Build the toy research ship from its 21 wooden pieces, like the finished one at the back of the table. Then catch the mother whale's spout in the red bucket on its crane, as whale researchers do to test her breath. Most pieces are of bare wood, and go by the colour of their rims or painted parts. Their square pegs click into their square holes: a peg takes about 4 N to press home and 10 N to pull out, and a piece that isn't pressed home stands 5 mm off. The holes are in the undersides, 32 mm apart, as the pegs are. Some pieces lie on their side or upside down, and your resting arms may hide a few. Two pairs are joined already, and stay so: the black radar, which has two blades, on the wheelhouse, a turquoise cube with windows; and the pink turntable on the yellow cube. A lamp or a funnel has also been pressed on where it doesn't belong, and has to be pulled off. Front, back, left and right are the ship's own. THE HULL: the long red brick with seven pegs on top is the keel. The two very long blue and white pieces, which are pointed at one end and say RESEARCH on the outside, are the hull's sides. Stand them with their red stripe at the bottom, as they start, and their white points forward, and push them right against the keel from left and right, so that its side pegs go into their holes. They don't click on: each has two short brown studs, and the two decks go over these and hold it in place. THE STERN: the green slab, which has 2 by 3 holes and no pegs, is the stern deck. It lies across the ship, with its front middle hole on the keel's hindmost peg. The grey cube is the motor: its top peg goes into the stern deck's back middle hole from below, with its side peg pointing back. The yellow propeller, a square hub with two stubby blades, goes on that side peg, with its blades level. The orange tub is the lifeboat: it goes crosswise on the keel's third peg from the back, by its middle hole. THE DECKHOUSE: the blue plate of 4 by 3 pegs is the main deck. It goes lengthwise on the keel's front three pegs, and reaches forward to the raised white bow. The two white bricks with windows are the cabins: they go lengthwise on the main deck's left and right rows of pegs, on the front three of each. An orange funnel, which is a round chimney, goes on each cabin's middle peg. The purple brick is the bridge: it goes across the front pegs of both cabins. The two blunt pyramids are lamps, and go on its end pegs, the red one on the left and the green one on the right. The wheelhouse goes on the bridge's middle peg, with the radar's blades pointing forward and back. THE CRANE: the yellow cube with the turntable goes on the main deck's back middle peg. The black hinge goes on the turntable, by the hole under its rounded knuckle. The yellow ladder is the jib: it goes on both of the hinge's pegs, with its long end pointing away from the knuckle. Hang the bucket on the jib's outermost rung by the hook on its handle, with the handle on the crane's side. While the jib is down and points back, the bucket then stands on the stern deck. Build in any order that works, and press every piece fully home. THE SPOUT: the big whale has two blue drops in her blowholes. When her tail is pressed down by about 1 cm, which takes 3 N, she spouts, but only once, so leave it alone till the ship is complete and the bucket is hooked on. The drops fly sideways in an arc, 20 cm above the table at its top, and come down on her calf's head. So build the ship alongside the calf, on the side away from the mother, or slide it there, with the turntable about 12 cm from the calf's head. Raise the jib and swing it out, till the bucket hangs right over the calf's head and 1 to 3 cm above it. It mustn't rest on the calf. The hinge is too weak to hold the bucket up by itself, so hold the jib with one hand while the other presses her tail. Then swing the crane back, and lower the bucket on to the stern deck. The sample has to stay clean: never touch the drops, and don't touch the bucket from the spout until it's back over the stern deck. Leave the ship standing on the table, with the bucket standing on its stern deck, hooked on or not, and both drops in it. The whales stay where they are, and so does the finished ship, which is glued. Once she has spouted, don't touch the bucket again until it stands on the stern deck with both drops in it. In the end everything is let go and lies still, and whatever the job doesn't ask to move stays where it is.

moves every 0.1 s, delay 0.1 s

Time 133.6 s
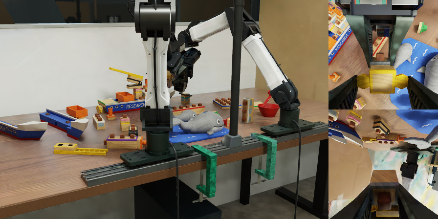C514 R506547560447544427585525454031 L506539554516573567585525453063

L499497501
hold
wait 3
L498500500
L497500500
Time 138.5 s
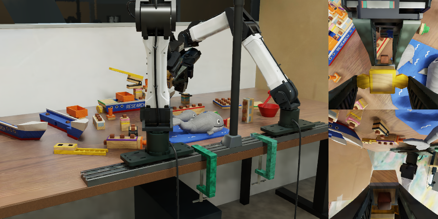C514 R507547560448545428585525454031 L505539556515573567585524454063

L502507494497501500490
L502507496
L502507496
L502508497
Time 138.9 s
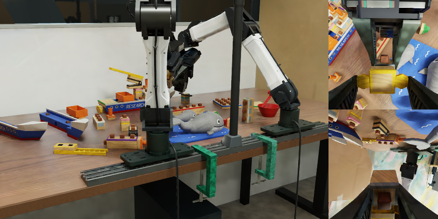C514 R507547560448545427585525454031 L505539555515573567585524454063

L502508497
L502508497
L502508497
L502508497
L502508497
L502508497
L502508497
L502508497
L501502497498500500490
L500497497500500501490
L501498497
L502500496501500500490
L502501496
L502503496
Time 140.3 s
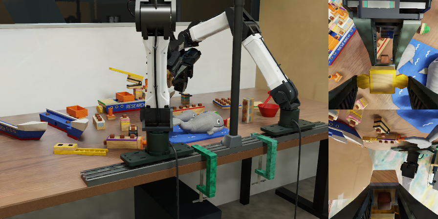C514 R506546560447543427585525453031 L505538555515573567585525454063

R501502501 L502504496
R501502501 L502504496
R501502501 L502504496
R501502501 L503504496
R501502501 L502504496
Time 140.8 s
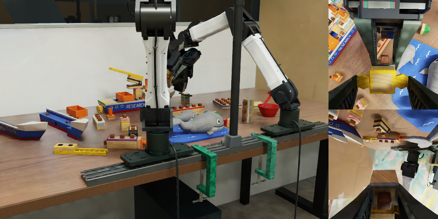C514 R506546560447543427585525453031 L505538555514572568585526455063

R501502501 L502503497
R500502501 L501503498
R500501502 L501502499
L501501499
